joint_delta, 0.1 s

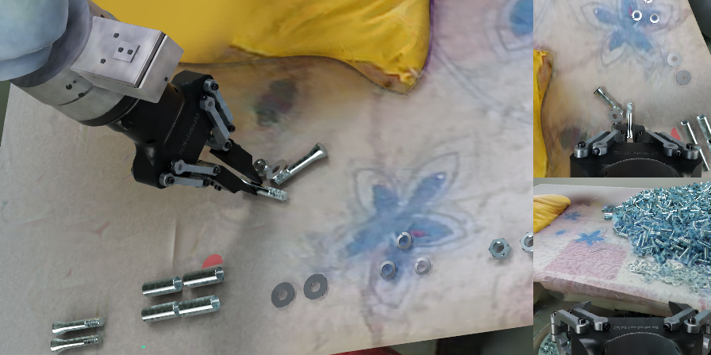R joints -112 77 72 135 20 -33 -39, 297 -330 111, 78 23 -58, 26 -96 -3, 103. L joints 133 61 -63 -76 -34 1 48, 537 248 11, 0 0 -100, -90 44 0, 9. Camera 109 -233 710, 46 49 -74, 4 -84 -54

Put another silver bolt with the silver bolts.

L500500500500500500500494
